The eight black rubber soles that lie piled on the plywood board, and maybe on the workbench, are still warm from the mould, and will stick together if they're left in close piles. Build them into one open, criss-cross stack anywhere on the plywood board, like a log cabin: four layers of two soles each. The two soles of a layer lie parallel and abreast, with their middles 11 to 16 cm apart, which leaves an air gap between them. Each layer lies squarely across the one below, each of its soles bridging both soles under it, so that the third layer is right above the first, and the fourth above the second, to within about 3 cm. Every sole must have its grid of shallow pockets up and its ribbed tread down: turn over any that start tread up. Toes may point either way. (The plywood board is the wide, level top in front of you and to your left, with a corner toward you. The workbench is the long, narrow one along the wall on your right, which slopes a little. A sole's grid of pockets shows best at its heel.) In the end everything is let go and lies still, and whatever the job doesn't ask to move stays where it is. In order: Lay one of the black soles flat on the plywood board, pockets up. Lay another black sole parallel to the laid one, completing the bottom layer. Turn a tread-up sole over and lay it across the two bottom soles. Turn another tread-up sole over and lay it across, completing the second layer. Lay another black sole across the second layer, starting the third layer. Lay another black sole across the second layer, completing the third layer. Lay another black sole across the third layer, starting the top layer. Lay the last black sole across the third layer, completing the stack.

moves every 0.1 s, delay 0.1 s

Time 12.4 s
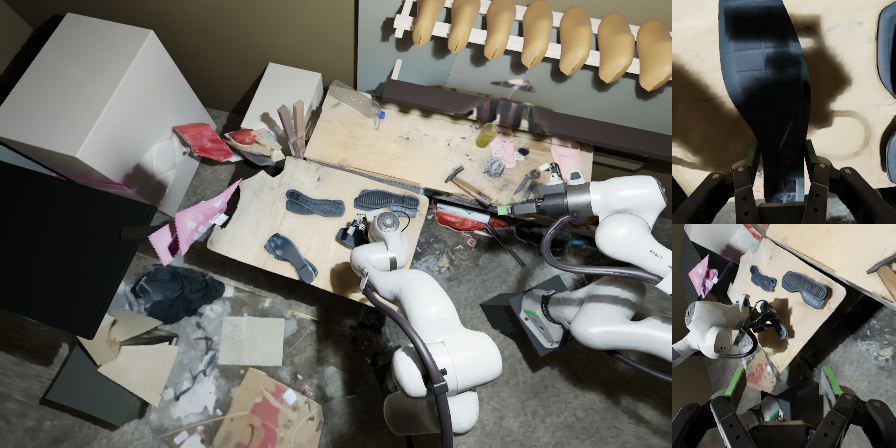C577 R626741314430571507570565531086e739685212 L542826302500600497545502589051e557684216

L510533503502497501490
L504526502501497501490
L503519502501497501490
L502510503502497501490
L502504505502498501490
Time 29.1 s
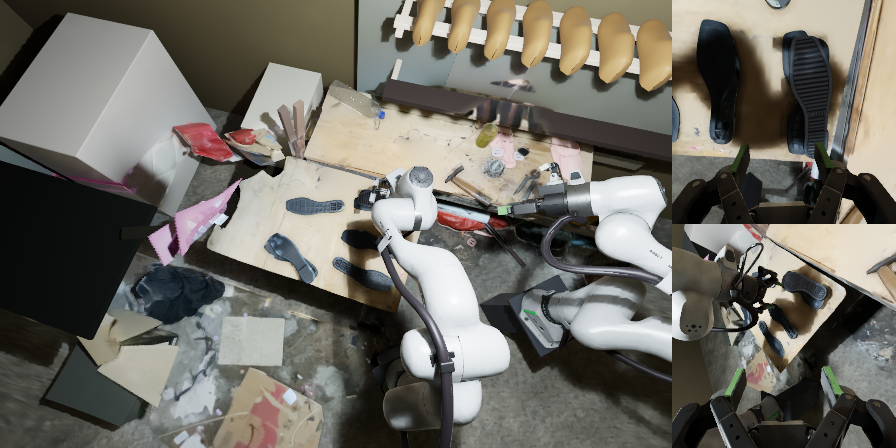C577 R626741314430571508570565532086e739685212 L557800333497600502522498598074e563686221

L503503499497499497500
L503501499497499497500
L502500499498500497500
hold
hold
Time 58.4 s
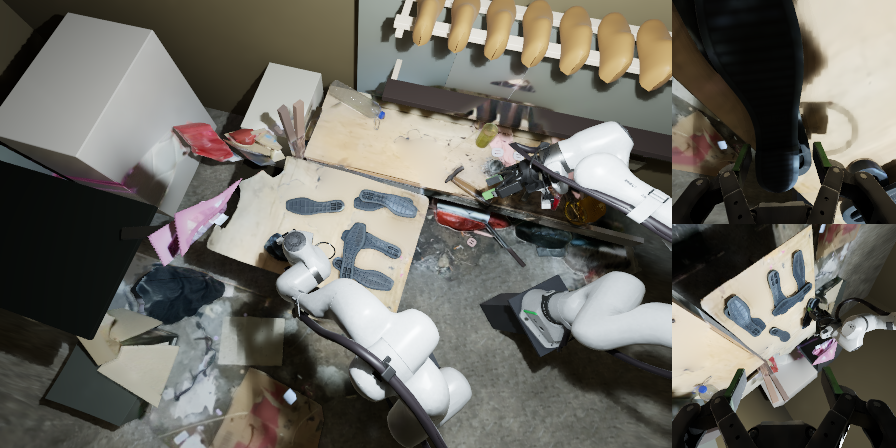C577 R613741329432571482455440434086e717673238 L469832280498599487581509557070e533694219

L497503498499501502460
L499502499499501502460
L500501500500501501460
L503487503500500501460
L506474505500500500460
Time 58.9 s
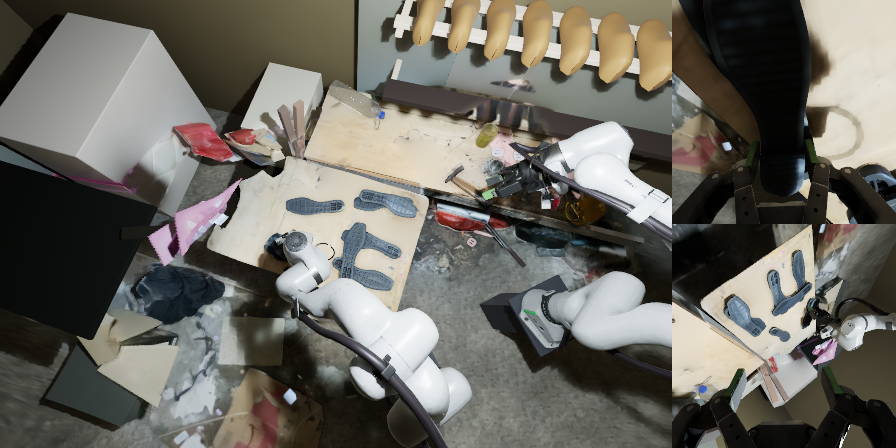C577 R613741329432571482455440434086e717673238 L467833279496599486582511557051e533694220

L518467510500496498460
L530462513500491496490
L540460514499487494490
L535468511499489494490
L538471512500489493490
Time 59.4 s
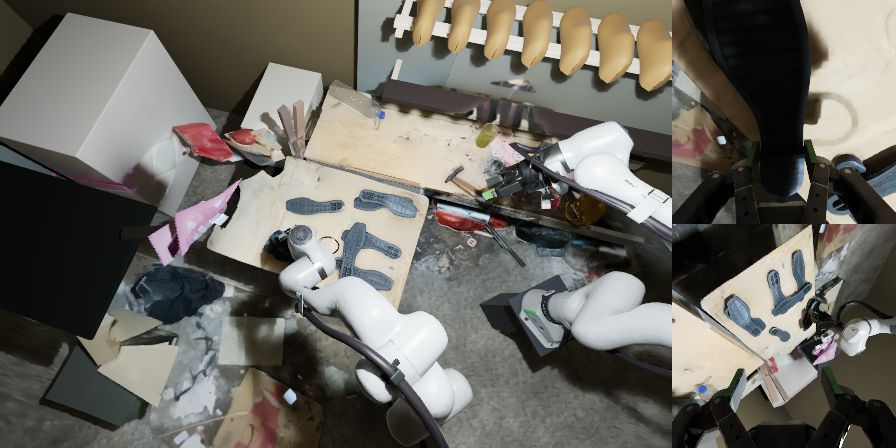C577 R613741329432571482455440434086e717673238 L473825283497599486577512562051e537691218

L542474513500487492490
L547473515500485491490
L540476513500488492490
L541474514500488492490
L543472515500487491490
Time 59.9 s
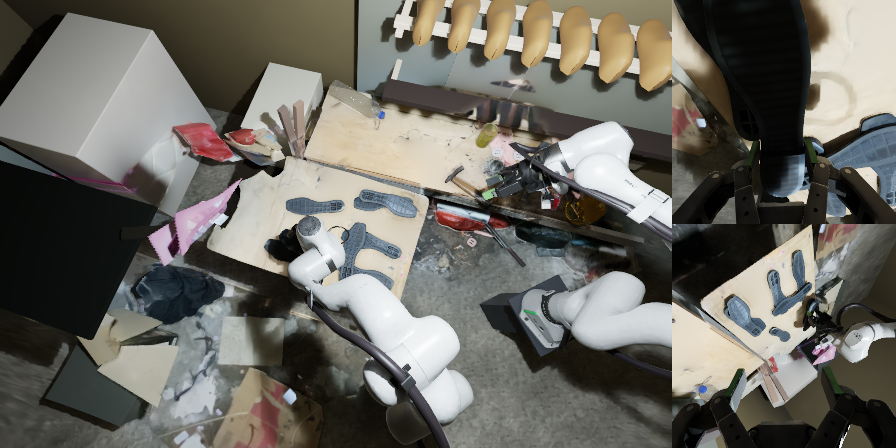C577 R613741329432571482455440434086e717673238 L485820288503599485568509572051e541688217

L547470517500485491490
L539473515501488492490
L541472516501488492490
L543471516501487491490
L548469517500485490490
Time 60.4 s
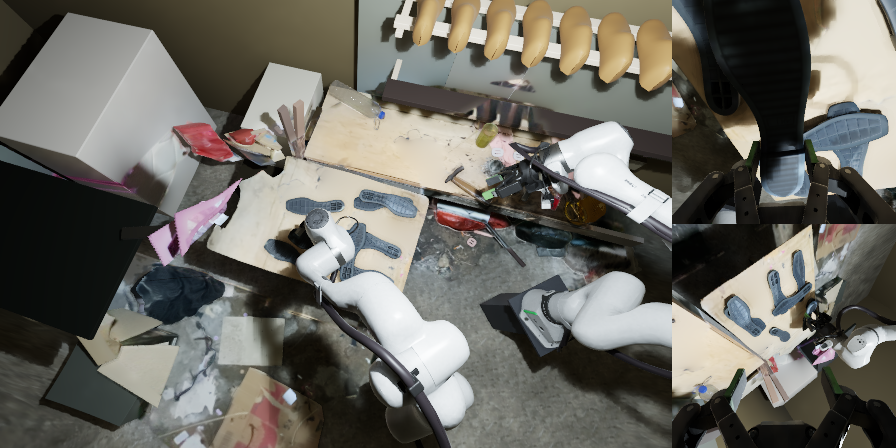C577 R613741329432571482455440434086e717673238 L498814293511598486557506582051e545686215

L540473514500489492490
L541472516500489492490
L543471517500488491490
L548469519500486490490
L540472515501489492490
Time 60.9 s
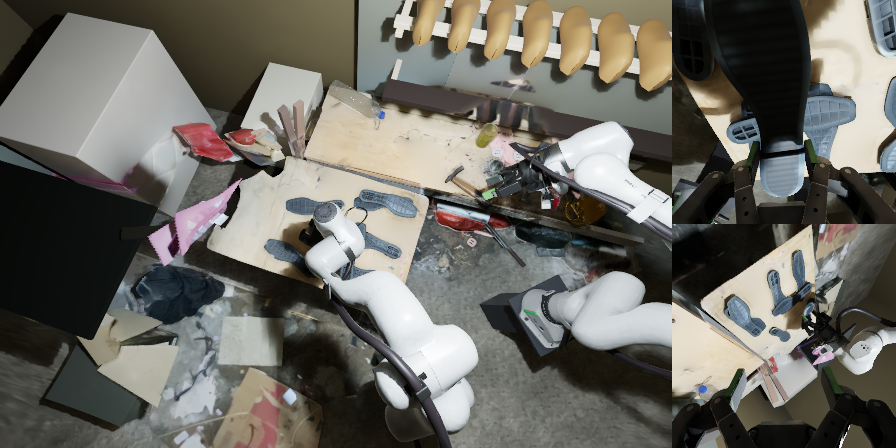C577 R613741329432571482455440434086e717673238 L511809298519597487544504590051e548684214

L541471516501488492490
L543469516501487491490
L549467517500486490490
L541471514500489491490
L542470515500489492490
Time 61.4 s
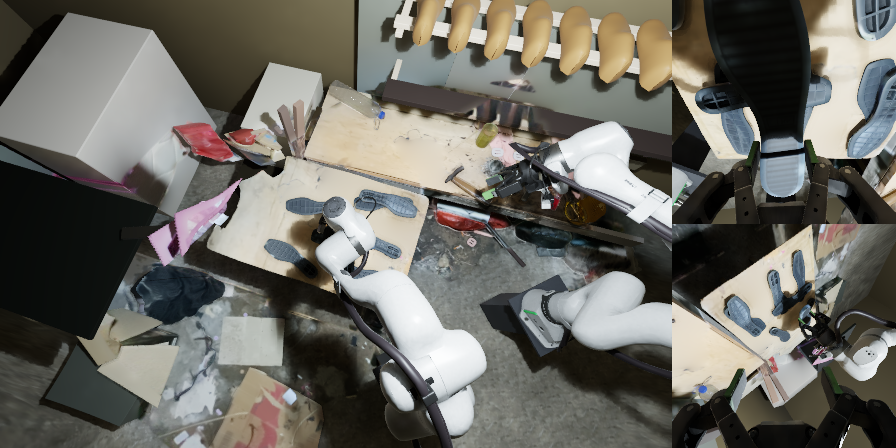C577 R613741329432571482455440434086e717673238 L525802304527596491527502596051e551683212

L544469516501488491490
L548467518501486490490
L541471514501489491490
L542470514500489492490
L543469514500489491490
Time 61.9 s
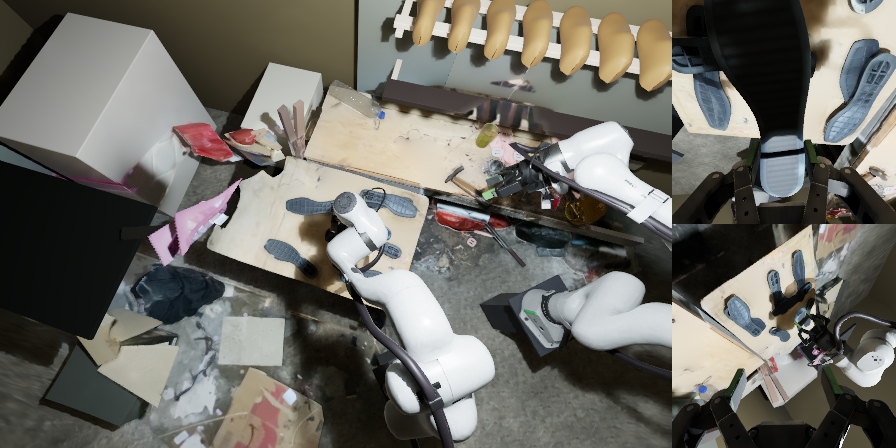C577 R613741329432571482455440434086e717673238 L536797309532595495514501599051e553682211

L545469514500488491490
L541470513501490492490
L536472511501491492490
L531474509501492493490
L527476508501493493490
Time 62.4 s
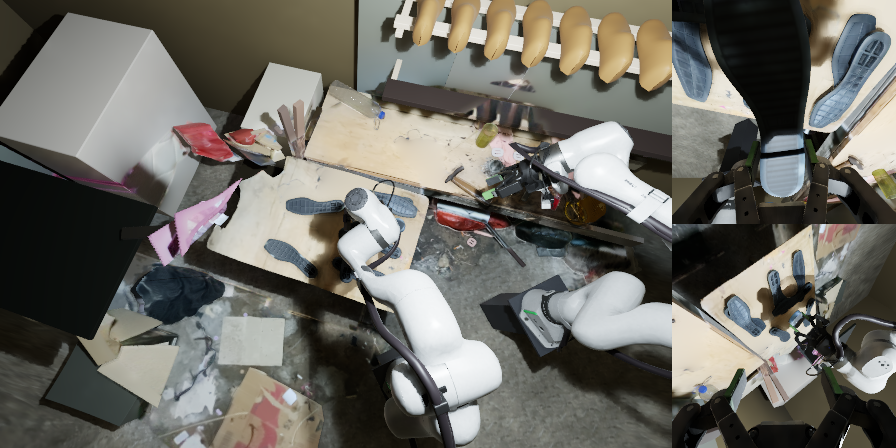C577 R613741329432571482455440434086e717673238 L548792313537593499501501600051e556680210

L525478507501495494490
L523480506502496494490
L521481505502497495490
L519481505502497495490
L519481505502497495490
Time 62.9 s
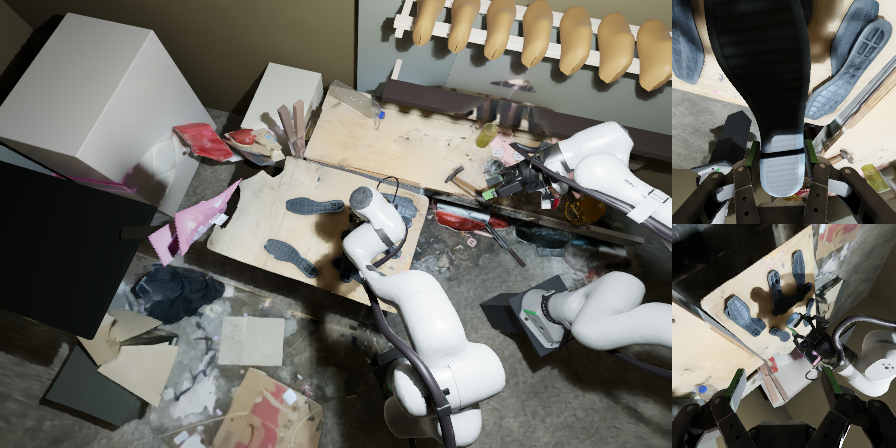C577 R613741329432571482455440434086e717673238 L553790315540592501494502600051e557680209

L519481506502496495490
L517482505502497495490
L514483504502498496490
L512485503503499496490
L511485503503500496490
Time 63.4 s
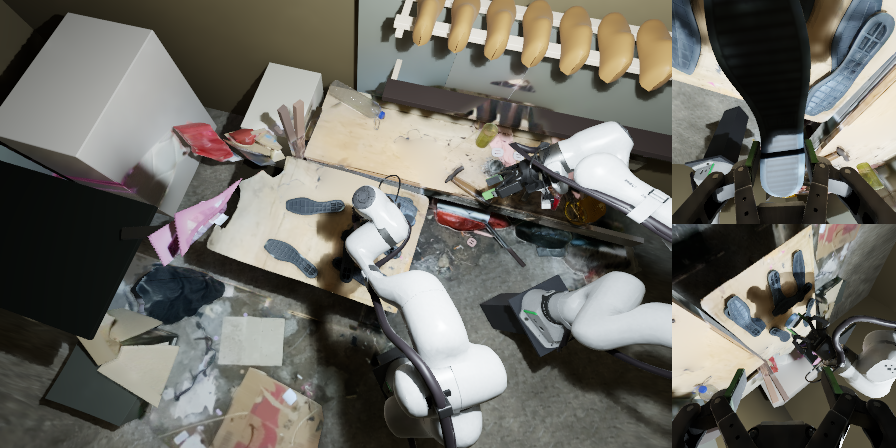C577 R613741329432571482455440434086e717673238 L556788316541591501491503600051e557680208

L510485503503500496490
L510486503503500496490
L508487502502500497490
L505491500
L502495498
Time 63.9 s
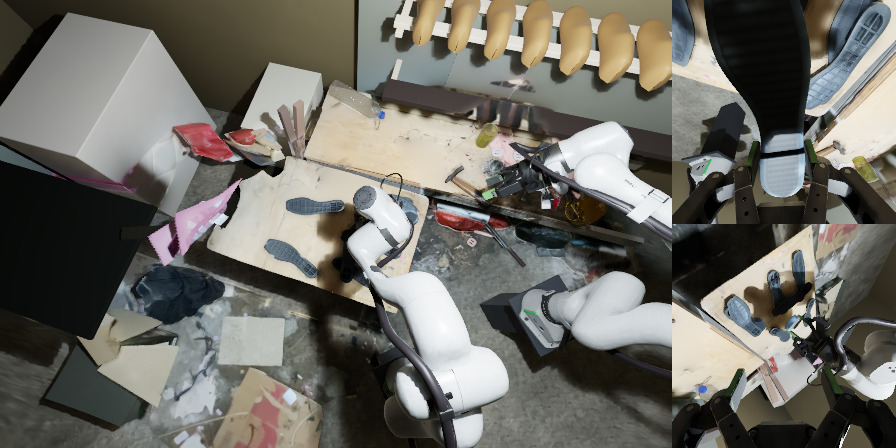C577 R613741329432571482455440434086e717673238 L558785317543590504490501599051e558679207

L500499497
L499501496
L499502497
L499501498
L500501500
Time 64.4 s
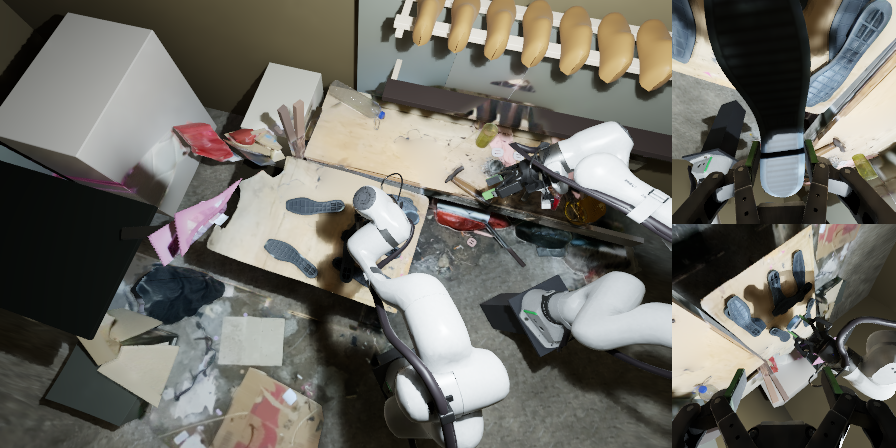C577 R613741329432571482455440434086e717673238 L558785316544590504490501599051e558679207

hold
hold
hold
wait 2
R491508497496503502469
R482516494492507504469
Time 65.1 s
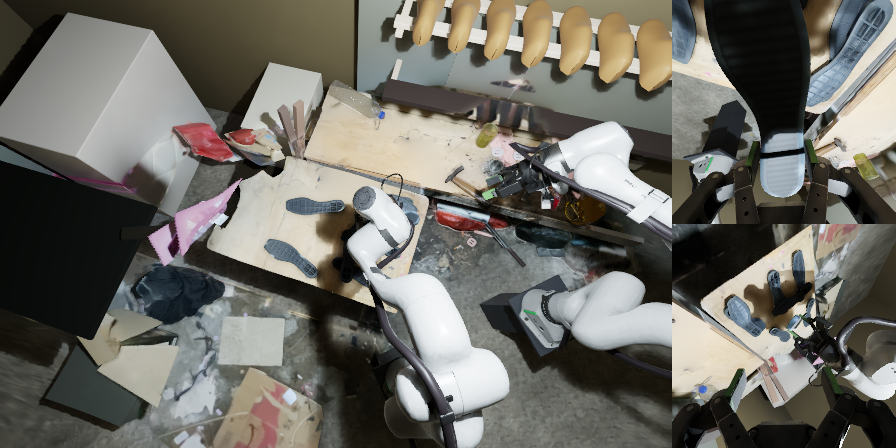C577 R613741328432571482455440434084e716673238 L558785316544590503491501600051e558679207

R472526490488511507471
R465535489486514508482
R471532492489512506491
R471533492489513505500
R470533492489515506500
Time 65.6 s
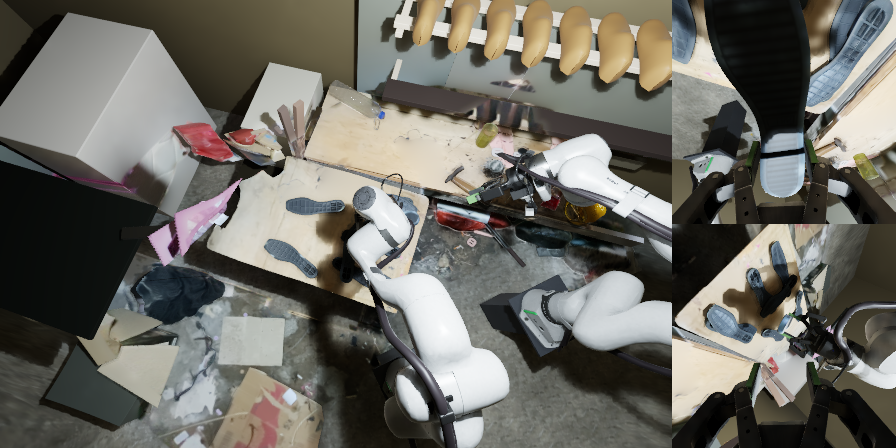C577 R604748325424562479454427450054e714673241 L558785316544590503491501600051e558679207

R475527494491513505500
R474531492490513504500
R473533492490514505500
R477529495492512504500
R476534494492513504500
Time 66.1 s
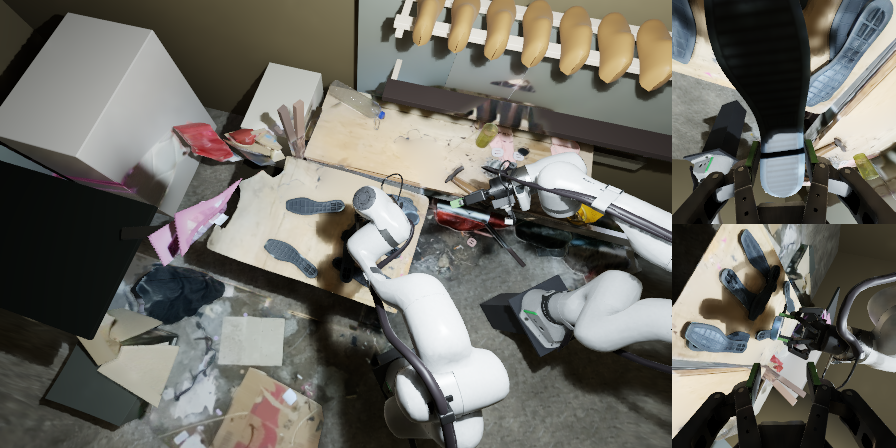C577 R594756321416551481455416470054e708672245 L558785316544590503491501600051e558679207

R474537493491514504500
R479532495493512503500
R477536494493512502500
R474536494492513503500
R479532496494511502500
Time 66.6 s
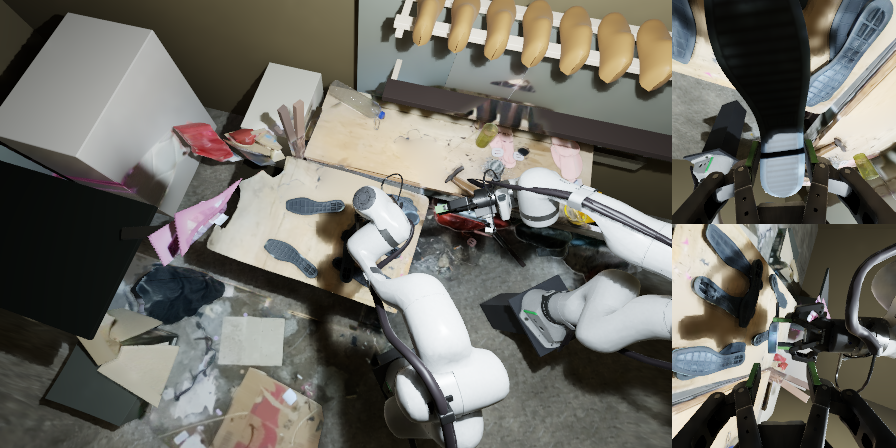C577 R583764318410542487459409490054e701673249 L558785316544590503491501600051e558679207

R475533496498507499500
R470533498501504497500
R465530500503503497500
R463529502504502497500
R464529503504502496500
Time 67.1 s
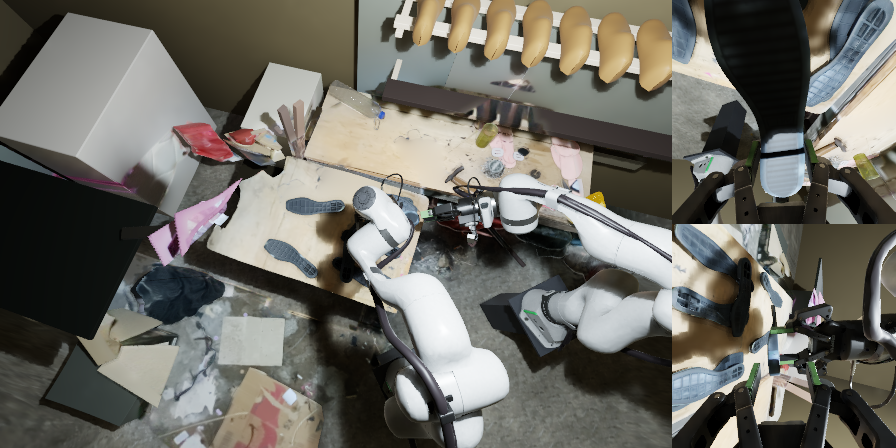C577 R572772315408538489462407499054e692674252 L558785316544590503491501600051e558679207

R476525505504502496500
R486520506504502496500
R495515507504503496500
R500511506504503497500
R502509505504503497460
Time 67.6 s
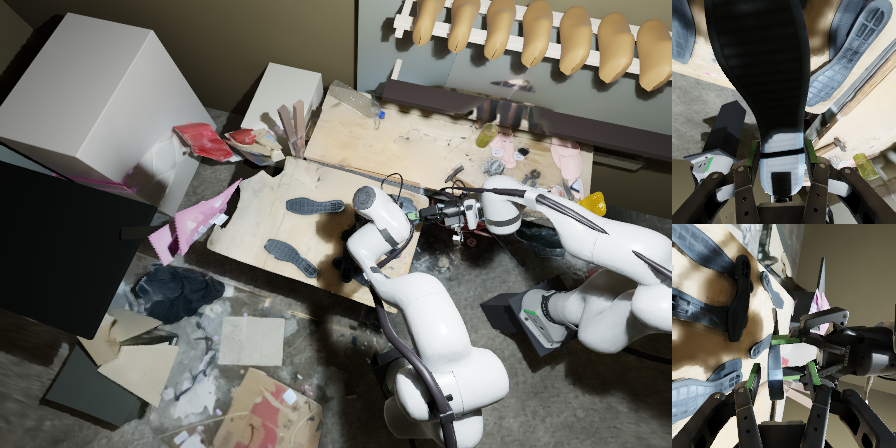C577 R564777315408538489462408499054e683676255 L558785317544590503491501600051e558679207

R503509504504502497460
R502508502503502497460
R501506500502501498460
R501504499501500499468
R501502499501500499478
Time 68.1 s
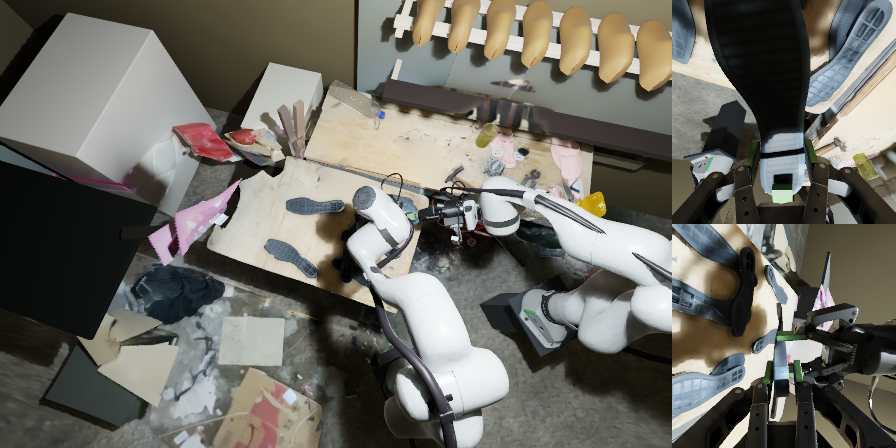C577 R565778316409541492459409497019e683677255 L558785317544590504491501600051e558679207

R500499499500500500485 L501500499500500500525
R500499499500500500485 L501500500500500500525
R500499499500500500486 L494490499500501501525
L487480498500501502518
R500498500 L478472496500502503509
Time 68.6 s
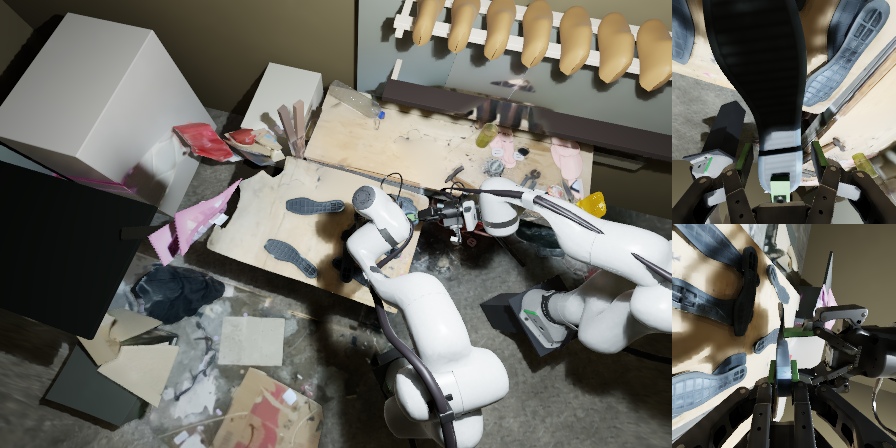C577 R565779316409542492459409496015e683677255 L557783318544590504491500600075e558679207

R501498501 L472469492500502505500
R501498501 L470471489499503506500
R501498501 L473475487499503506500
R501498501 L480482487498503505500
R501498501 L483487488498503505500
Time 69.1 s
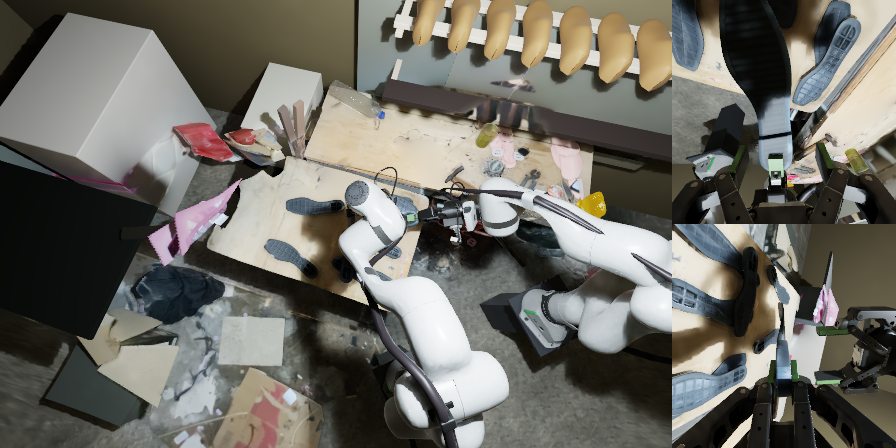C577 R565779316409542492459409496015e682677255 L550774318541591506491498600076e557678205

R501498501 L485490489498503505500
R501498501 L486492489498502505500
R501498501 L486492489498502504500
R501498501 L487492489498502504500
R501498501 L486492488498502504500
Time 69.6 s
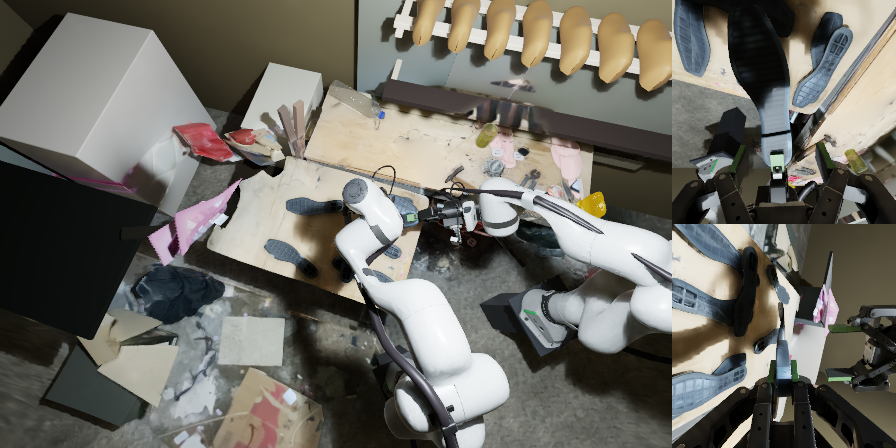C577 R565779316409542492459409496015e683677255 L546770318539592506492497600076e557678203

R501498500 L487492489498502504500
R500498500 L489493489498502504500
R500498499520490502490 L491495489498502503500
R500499499541481504490 L492497489498502503500
R500500499557474505490 L493499489497502503500
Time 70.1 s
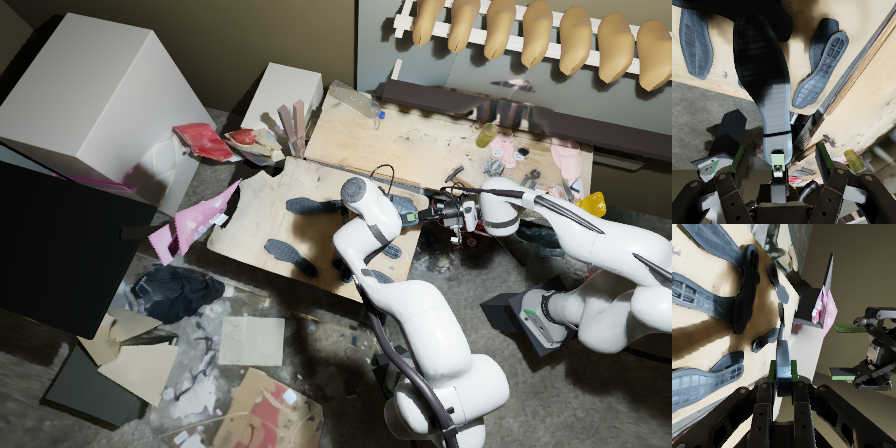C577 R565779316409541493460409486015e683677255 L545768318538592506493497600076e557677203

R501501499565470506490 L493499489497502503500
R500501499568469506490 L494499489498502503500
R500501499570468506490 L494499490498501503500
R500501498570468506490 L495499492
R499501498570467506490 L497499493
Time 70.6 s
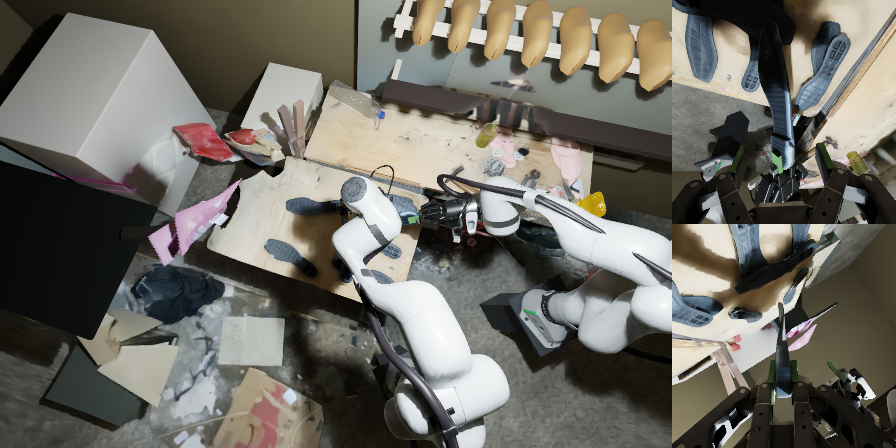C577 R565779316409541493488458410015e683676255 L543768316536593504494498600076e557677203

R499501498571467506490 L499500496
R498501498570467506490 L501501497
R498500497570467506490 L502502498
R498500497570467506490 L502502499
R497500497570467506490 L501502499
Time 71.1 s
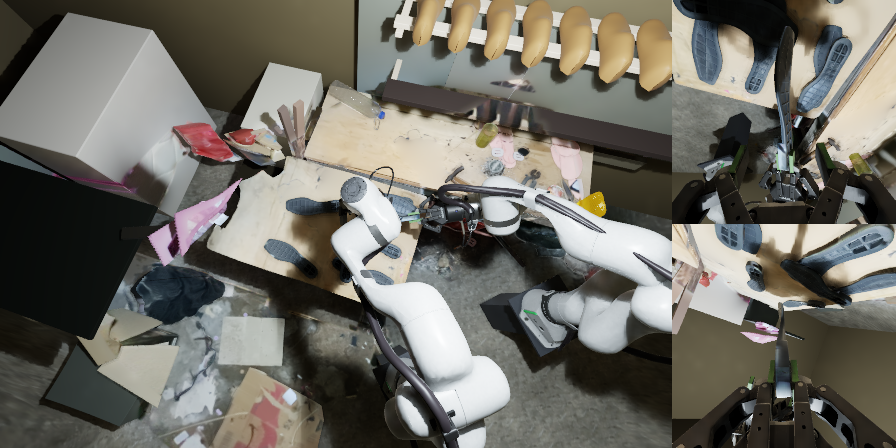C577 R566779317409541493523536410015e683676255 L543768315535593503495499600076e557677202

R497500497570467506490
R497501496570467506490
R497501496570467506490
R497501496550476504490 L500500502
R498501497530485503490 L500500502
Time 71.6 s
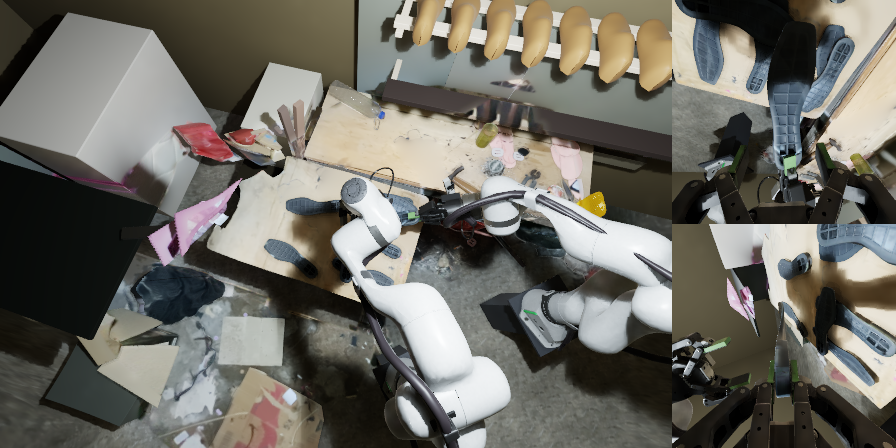C577 R566779317409541493542589482015e683676255 L543768314535593503495499600076e557677202

R498500497514493501490 L500500502
R498500497507496501490 L500500502
R498500496503497500490 L500500502
R498501496
R498501497
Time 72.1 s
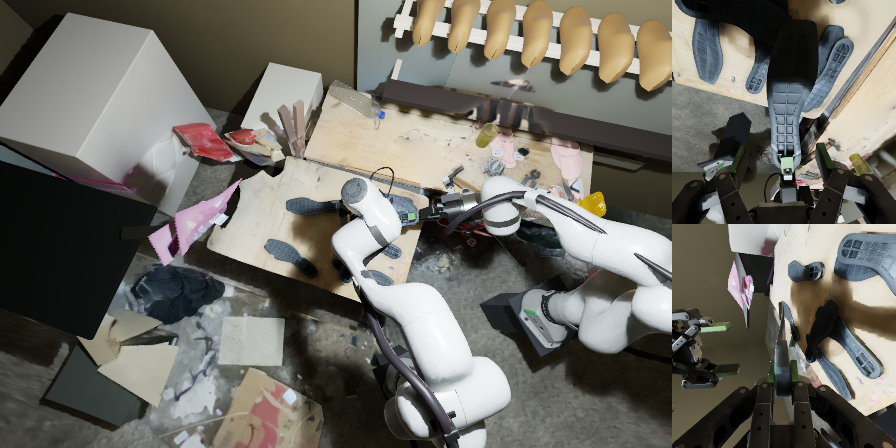C577 R565778317409541493541591503015e683676255 L543768315535594503494499600076e557677202

R498501498
hold
hold
hold
hold
L505511501500500499500
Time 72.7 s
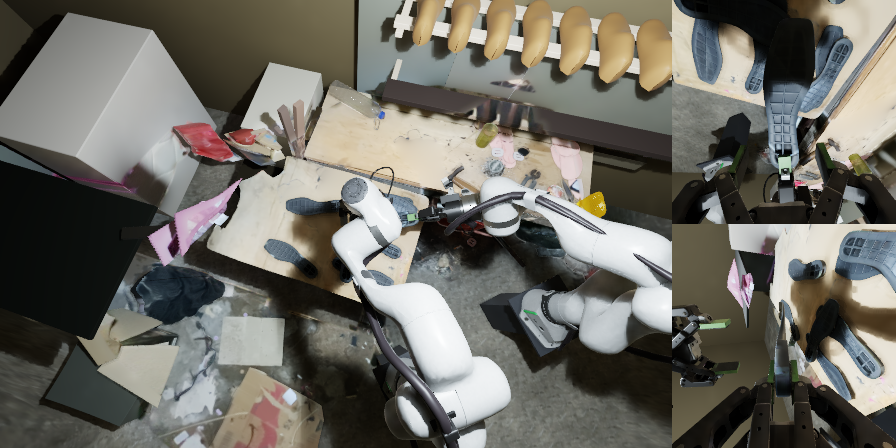C577 R565778316409541493541591504015e683676255 L543768315535594503494499600076e557677202

L510522502500501497500
L515532502500501496500
L517536504501501495500
L517535506502501495500
L515530506502501495500
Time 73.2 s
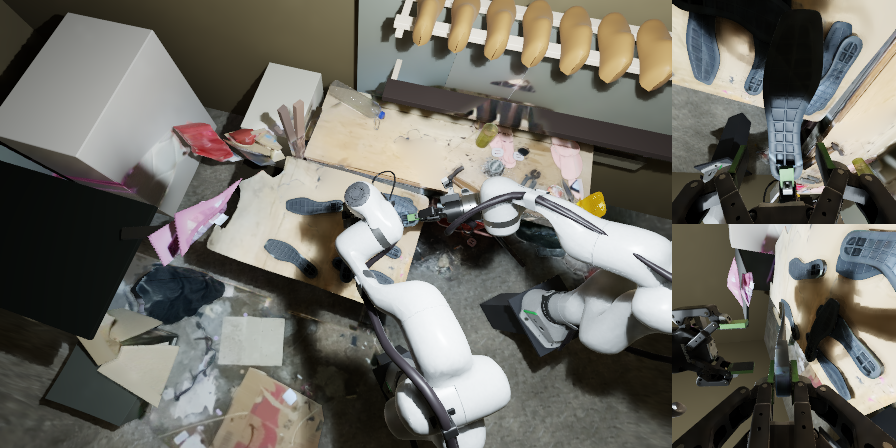C577 R565778316409541492541591504015e683676255 L546776314536593503494500600076e557677203

L512522506502502496500
L510517506502502496500
L509514507502502497500
L509513507502502497500
L509512507502502497500
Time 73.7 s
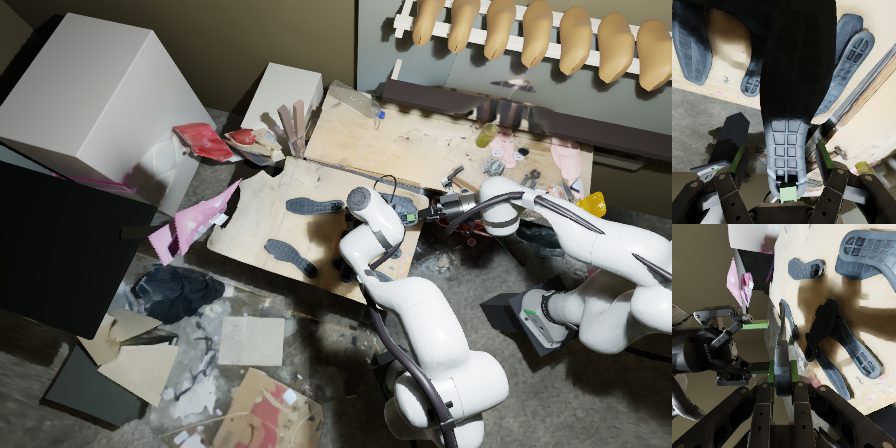C577 R565779316409541492541591504015e683677255 L549784314537593503493500600076e557678205

L509512507502502497500
L509512507502502497500
L509512507502502497500
L508509507502502497500
L507507506502502497500
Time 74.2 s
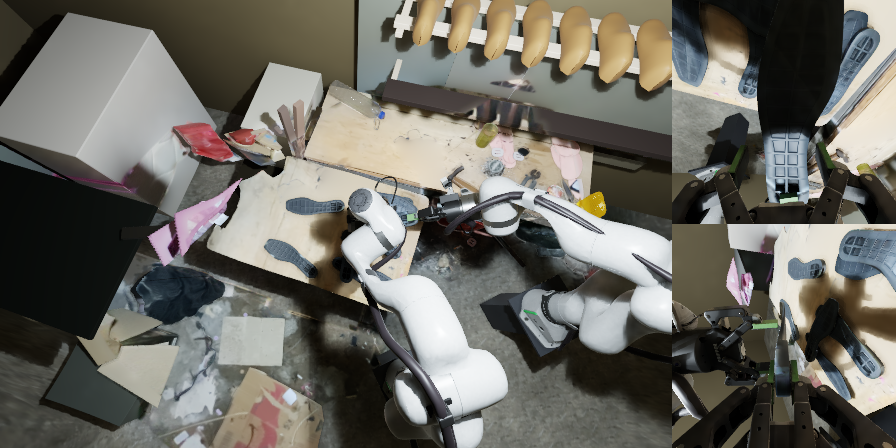C577 R565779316409541492541591504015e683677255 L550787314538593503493499600076e557679206

L506504506502502497500
L505503506502502497500
L505502507502502497500
L505502507502502498500
L504503506501501498460
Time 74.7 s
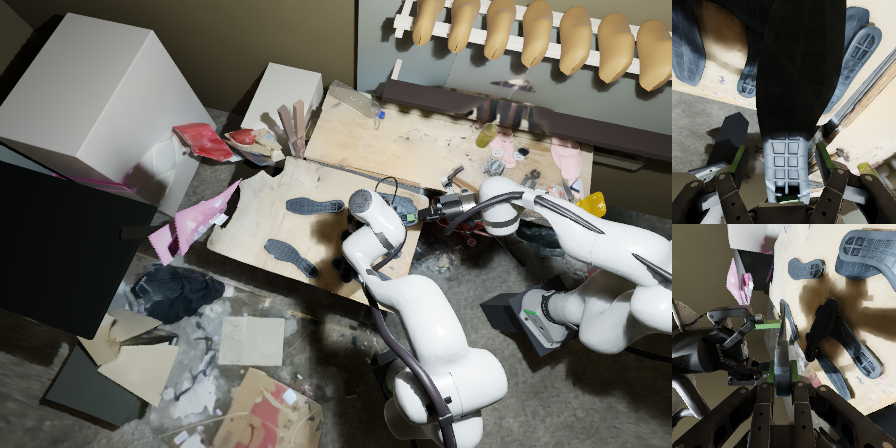C577 R565779316409541492541591504015e683677255 L551787315539592504494498600076e557679206

L502502505501501499460
L500501503500501499460
L498500503500500500460
L498499501499500500460
L498499500499500500460
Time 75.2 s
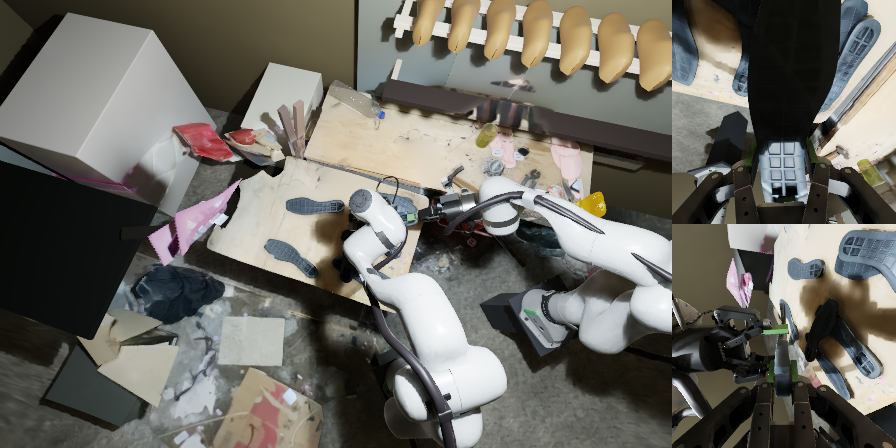C577 R565779316409541492541591504015e683677255 L552788316540592504495497600051e557679207

L498499500499500500460
L498499500499500500460
L498499499
hold
hold
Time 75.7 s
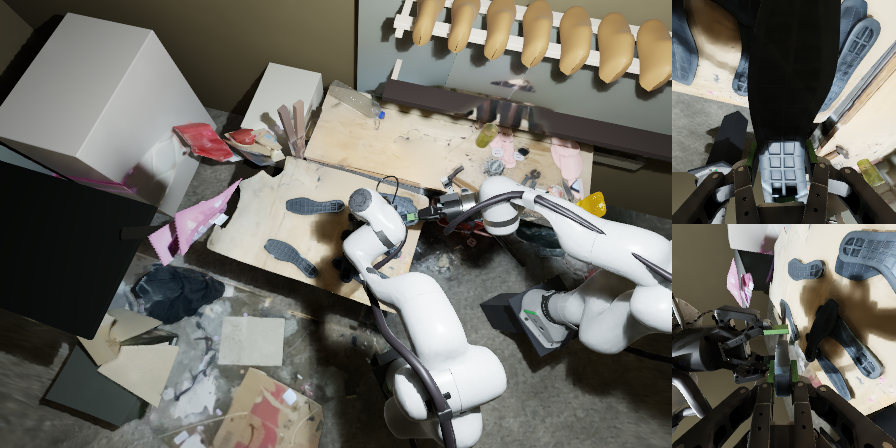C577 R565779316409541492541591503015e683677255 L552788316540591504495498600051e557679208

R501500498
R501500498
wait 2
R501500499501500500540
R501500499501500500540
R513495500501500500540 L493502499
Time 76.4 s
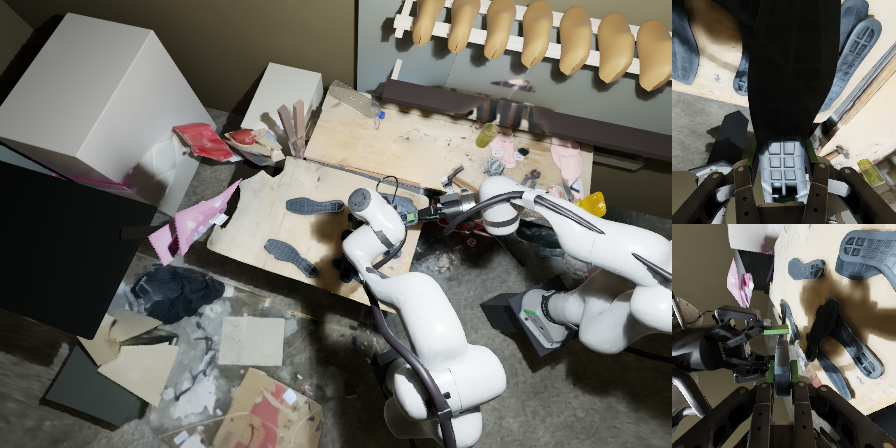C577 R565779316409541492541591503020e683676255 L552788316540591504495498600051e557679208

R526490502501500500530 L490505499
R539484502501500500540 L492507495501505501490
R548479503500501500540 L495509492503510502490
R553475501500501500533 L499510489504515503490
R541480498499500500525 L502508490503512502490
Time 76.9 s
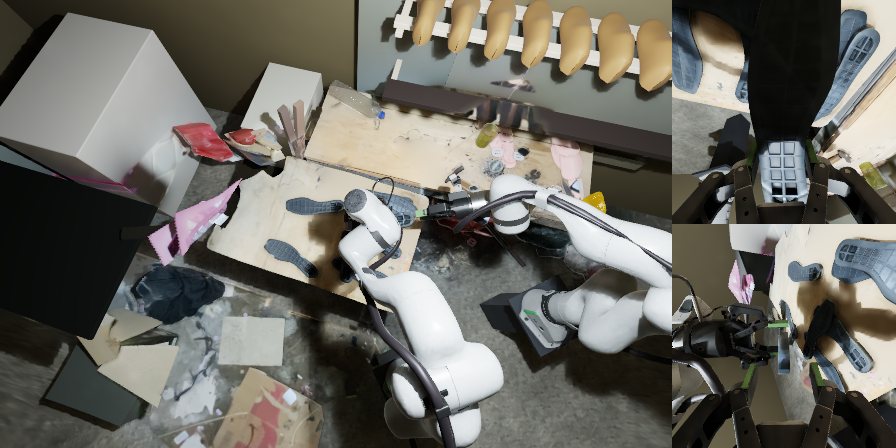C577 R573775318409542493541591505066e690675253 L548790315539592503498498600051e556680209

R540479495501500497516 L503509487504513503490
R540479494503499494507 L503510485504515503490
R544477495505500491500 L503511483505517504490
R536481498505501492500 L504509486505514503490
R538479497506502492500 L504509486505514503490
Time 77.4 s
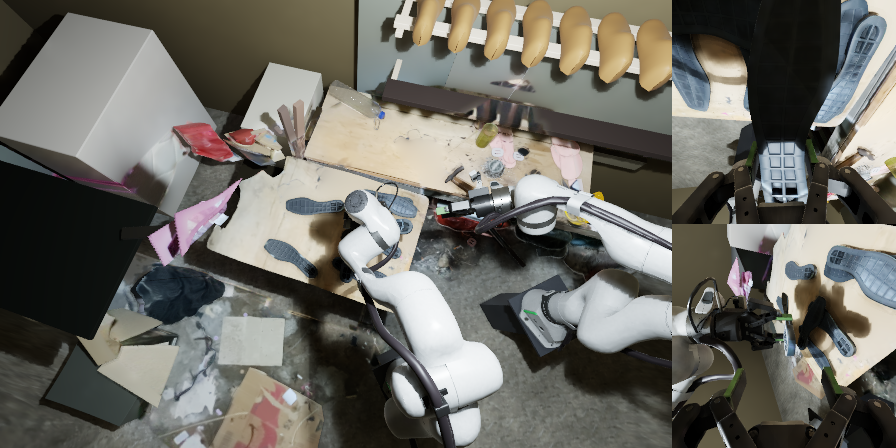C577 R586767317412546492545589510086e704672246 L547793312537593499515495599051e556680209

R540479496507501491500 L505509485506515504490
R544478496507501490500 L505510483506517504490
R536481497506502492500 L506507485506514504490
R537479497506502492500 L506506484506514504490
R539480497507502491500 L505506483506515504490
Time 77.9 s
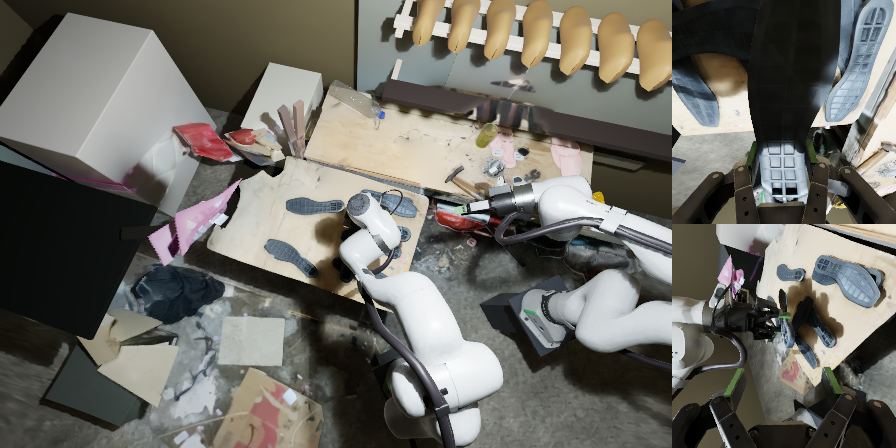C577 R598758316416555495553583518086e719673237 L547798309534594497531492595051e556680209

R543478498508502490500 L505506481507517504490
R534482498506502492500 L506504483506514503490
R535480497506502493500 L506505483506515504490
R537480495506501492500 L506505482506516504490
R542478495506500490500 L505507480506517505490
